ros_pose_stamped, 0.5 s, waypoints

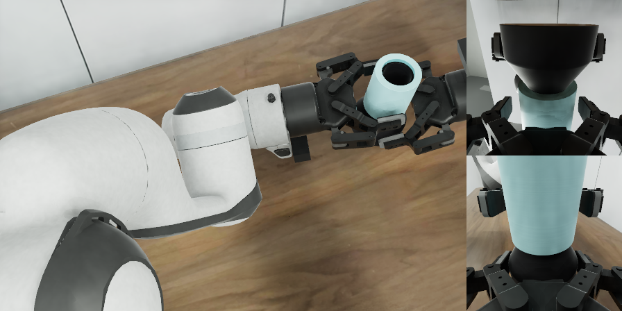R 493 -293 92, 23 91 -34, 97 -25 0, 79. L 490 -295 164, -25 -94 21, 97 -26 -1, 85. Camera 154 73 827, 43 -16 -89, -35 -94 0
right_pose: {position: {x: 0.4931, y: -0.2927, z: 0.0917}, orientation: {x: -0.648, y: -0.502, z: -0.452, w: 0.352}}
right_gripper: {position: 0.0787}
left_pose: {position: {x: 0.4905, y: -0.2953, z: 0.1640}, orientation: {x: 0.497, y: 0.384, z: -0.618, w: 0.472}}
left_gripper: {position: 0.0846}

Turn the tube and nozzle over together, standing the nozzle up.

right_pose: {position: {x: 0.4871, y: -0.3166, z: 0.0551}, orientation: {x: -0.696, y: -0.431, z: -0.489, w: 0.302}}
right_gripper: {position: 0.0386}
left_pose: {position: {x: 0.5020, y: -0.2538, z: 0.1764}, orientation: {x: 0.498, y: 0.384, z: -0.618, w: 0.472}}
left_gripper: {position: 0.0845}
